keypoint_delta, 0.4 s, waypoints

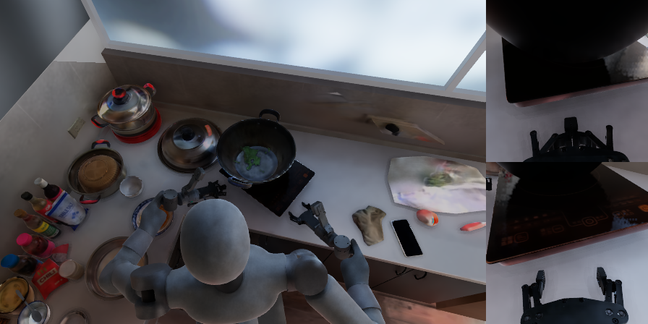R 213 1213 501, -53 37 76, 82 0 57, 70. L -121 1202 613, 85 32 42, 50 -22 -84, 0. Camera 1235, -2 85 53, 100 3 0

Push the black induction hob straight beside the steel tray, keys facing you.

R497499503499502497497502499 L500500500500500500500500500
